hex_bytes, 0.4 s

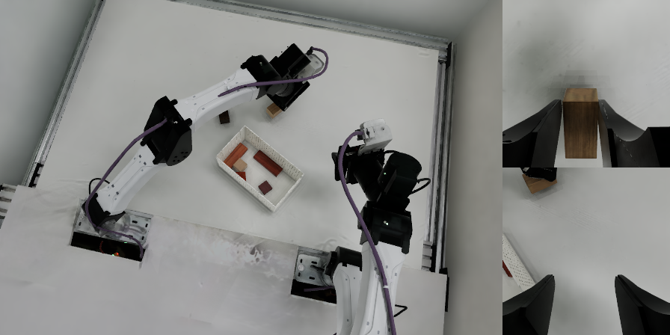R 227 793 256, -22 48 85, 97 1 24, 52. L 100 943 466, 37 87 33, 66 0 -75, 29. Camera 998, 0 96 27, 100 0 0

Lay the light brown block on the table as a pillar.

8008008008008008006617E87CC86B7FC7DD7C6D88
